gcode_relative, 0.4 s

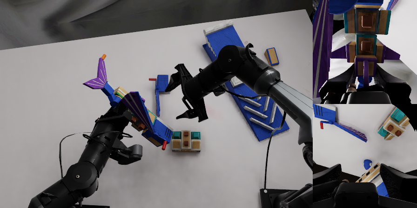R 293 -15 198, 0 62 -79, -94 -28 -22, 80. L 268 132 264, 89 -31 -34, -1 73 -69, 31. Camera -4 -1 843, 42 6 -91, -8 -99 -10

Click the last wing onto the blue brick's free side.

T1 G91 G1 X25.5 Y0.8 Z-18.5 A-8.2 B-8.5 C11.1 S80.1
T2 G91 G1 X0.8 Y0.9 Z0.1 A0.0 B0.0 C0.2 S0.0
